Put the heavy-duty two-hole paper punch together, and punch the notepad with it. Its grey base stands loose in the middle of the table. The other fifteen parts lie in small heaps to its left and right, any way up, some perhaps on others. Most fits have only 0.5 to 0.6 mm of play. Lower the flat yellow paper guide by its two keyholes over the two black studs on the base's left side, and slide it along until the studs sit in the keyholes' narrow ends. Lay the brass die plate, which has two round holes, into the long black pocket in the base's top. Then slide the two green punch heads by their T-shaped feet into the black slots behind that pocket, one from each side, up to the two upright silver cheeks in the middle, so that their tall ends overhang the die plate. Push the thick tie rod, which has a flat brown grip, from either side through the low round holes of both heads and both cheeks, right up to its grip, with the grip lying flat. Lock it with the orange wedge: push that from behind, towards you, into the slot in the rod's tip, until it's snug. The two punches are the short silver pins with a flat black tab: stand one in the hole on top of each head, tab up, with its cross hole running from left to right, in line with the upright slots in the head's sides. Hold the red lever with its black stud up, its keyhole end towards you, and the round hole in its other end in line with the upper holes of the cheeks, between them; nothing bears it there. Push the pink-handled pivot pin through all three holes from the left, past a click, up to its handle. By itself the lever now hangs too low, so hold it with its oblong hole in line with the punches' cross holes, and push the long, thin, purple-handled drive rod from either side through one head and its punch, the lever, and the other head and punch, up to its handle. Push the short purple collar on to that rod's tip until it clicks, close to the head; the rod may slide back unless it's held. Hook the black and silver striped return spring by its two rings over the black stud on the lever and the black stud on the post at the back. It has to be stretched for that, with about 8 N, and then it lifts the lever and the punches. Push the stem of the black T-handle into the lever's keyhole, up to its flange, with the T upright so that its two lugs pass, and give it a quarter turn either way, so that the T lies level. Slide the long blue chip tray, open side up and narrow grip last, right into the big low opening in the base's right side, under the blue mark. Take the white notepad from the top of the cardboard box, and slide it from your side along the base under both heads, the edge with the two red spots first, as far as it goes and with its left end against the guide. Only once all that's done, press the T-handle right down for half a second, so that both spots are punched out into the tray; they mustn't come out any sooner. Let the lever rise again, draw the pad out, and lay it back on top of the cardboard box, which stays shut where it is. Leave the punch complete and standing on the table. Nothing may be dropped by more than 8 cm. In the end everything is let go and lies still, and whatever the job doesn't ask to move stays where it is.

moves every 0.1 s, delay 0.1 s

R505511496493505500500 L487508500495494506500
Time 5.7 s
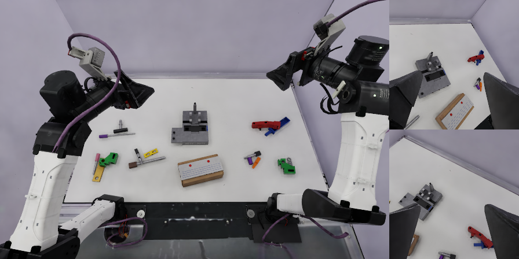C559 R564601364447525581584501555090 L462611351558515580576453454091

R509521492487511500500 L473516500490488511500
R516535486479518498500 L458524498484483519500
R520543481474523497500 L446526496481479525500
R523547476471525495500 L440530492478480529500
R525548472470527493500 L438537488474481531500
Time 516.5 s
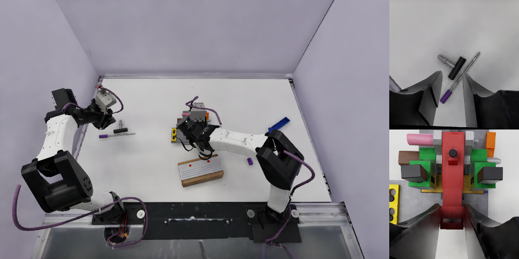C559 R503696365499562579600499502030 L411677370546565560564522426033

L465542469470536518500
L468537471472537512500
L471534473473536507500
L480525478480529502500
L487516483486522499500
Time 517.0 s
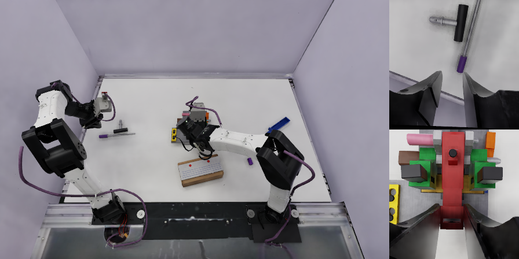C559 R503696365499562579600499502030 L395689370542588524529512405033

L500522482490514497500
L508530483492509496500
L511530484492506495500
L511527485492504495500
L509519489494503496500
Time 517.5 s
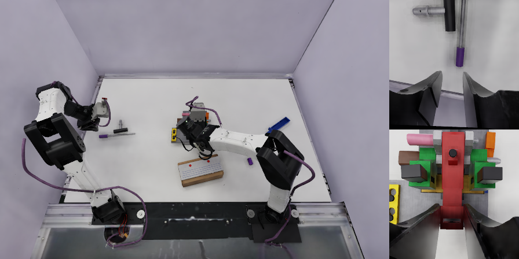C559 R503696365499562579600499502030 L391694368543590513515507401033

L509516489494502496500
L509516488494502495500
L510515488494502495500
L509513489494501495500
L508509492495501496500
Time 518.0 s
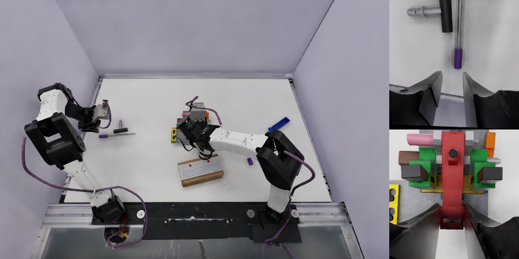C559 R503696365499562579600499502030 L392696367543589511513505401033

L505504495497500497500
L504500496
L503498497
L503498498
L502498500
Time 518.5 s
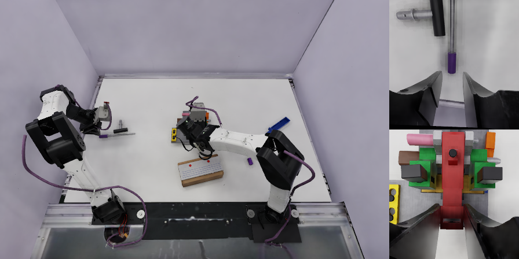C559 R503696365499562579600499502030 L393699366545589507513501401033

L502498500
L501498501
L501498501
L500498501
L500498501
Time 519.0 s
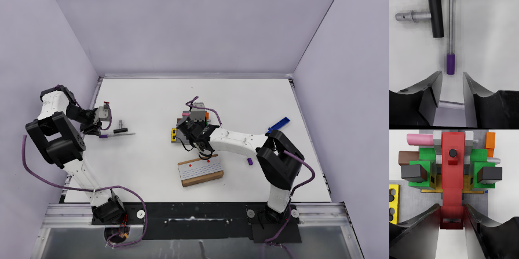C559 R503696365499562579600499502030 L393698365546588507513501401033

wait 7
L496508501500499501500
L494516501500498501500
L493519501
L494521503
L494521505
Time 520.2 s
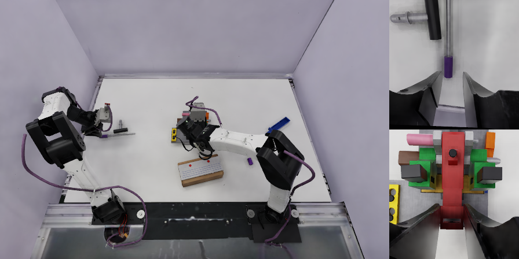C559 R503695365499562579600499502030 L394701365547588507513500401033

L495521505
L495518504
L496518504
L496518504
L497520503
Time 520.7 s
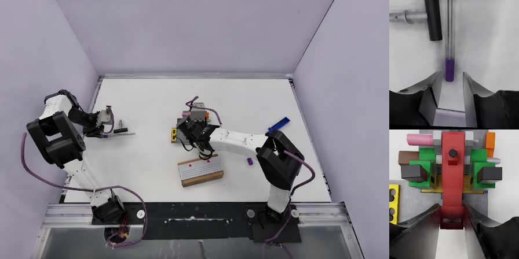C559 R503695365499562579600499502030 L394704365546588508513502401033

L497520503
L498520502
L498517502
L498514502
L497512502
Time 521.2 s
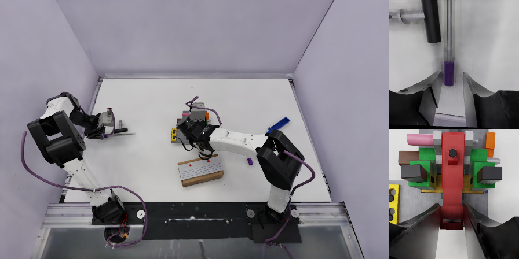C559 R503695365499562579600499502030 L394707365546589508513503401033

L497511502
L498510501
L499506501
L499502500
hold
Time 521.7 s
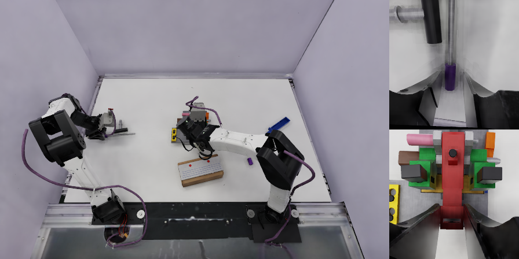C559 R503695365499562579600499502030 L393710366546588508515501401033

hold
L500499499500500501468
L500499499500500501468
L500499499500500501479
L499498499500500501487
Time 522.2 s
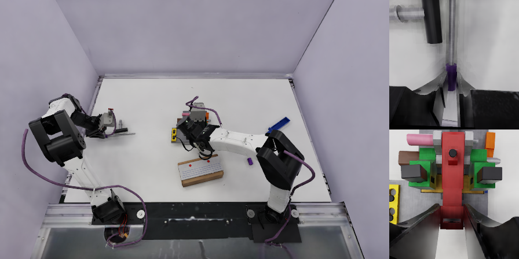C559 R503695365499562579600499502030 L393711366546588508515501401014

L499498499500500501487
L499498499500500501487
hold
L499498499
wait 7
L501484497499500499490
L502469494497500499490
L514457497496499496490
L525447505498497494490
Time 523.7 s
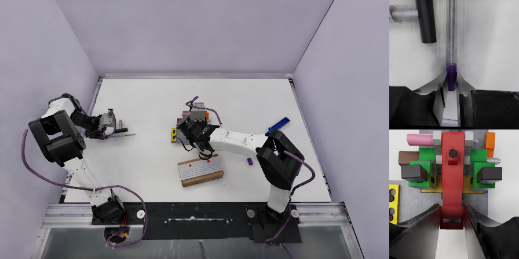C559 R503695365499562579600499502030 L393709364546589505515498401014

L548454510493498492490
L570466511488500489490
L587475514485502489490
L594482514484502489490
L590493513484502490490
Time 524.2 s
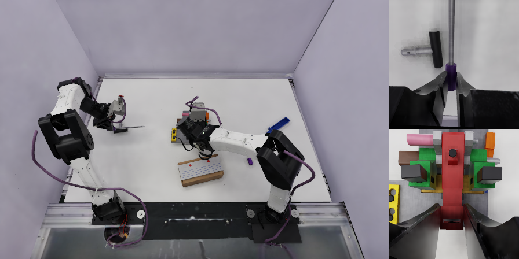C559 R503695365499562579600499502030 L411695368547588496511490401014

L585502512485501491490
L570503514491500493490
L558501517497500495490
L545505512499498495490
L538512508498498495490
